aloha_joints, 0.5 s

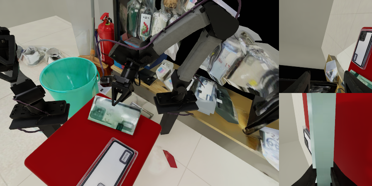R joints 80 77 34 -10 -55 44, -86 -5 440, -74 49 -46, 38 -26 -89, 14. L joints -143 8 46 -47 1 74, -125 219 640, -80 -58 -15, -5 32 -95, 40. Camera -415 2 861, 65 -18 -74, -18 -98 9
[-2.492, 0.142, 0.800, -0.815, 0.020, 1.284, 0.45, 1.394, 1.342, 0.591, -0.167, -0.955, 0.765, 0.15]

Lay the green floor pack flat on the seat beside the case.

[-2.492, 0.142, 0.800, -0.815, 0.020, 1.284, 0.45, 1.476, 1.359, 0.681, -0.366, -0.739, 0.685, 0.38]
